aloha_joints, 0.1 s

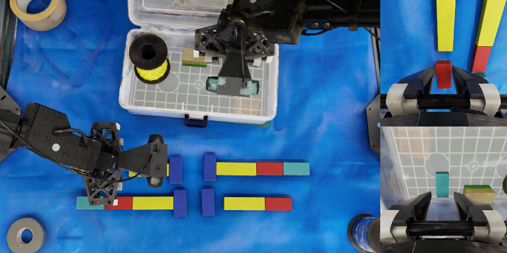R joints -19 20 11 0 59 -105, 143 -76 57, 0 0 -100, 8 100 0, 40. L joints -15 6 36 0 48 -16, -83 166 40, 1 0 -100, -100 -1 -1, 26. Camera -159 6 787, 21 0 -98, 0 -100 0
[-0.269, 0.110, 0.630, 0.000, 0.835, -0.284, 0.41, -0.337, 0.349, 0.193, 0.006, 1.027, -1.837, 0.63]

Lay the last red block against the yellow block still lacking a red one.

[-0.269, 0.110, 0.631, 0.000, 0.835, -0.284, 0.23, -0.339, 0.352, 0.196, 0.008, 1.028, -1.839, 0.63]
